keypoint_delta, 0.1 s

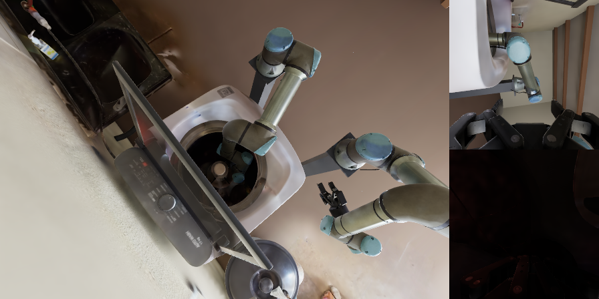R 63 1780 326, -8 71 70, -98 7 -19, 0. L 453 1140 57, -43 -5 90, 13 -99 1, 88. Camera 1806, 0 98 18, 100 0 0

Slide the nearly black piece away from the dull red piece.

R502499496503500500503500501 L500500500
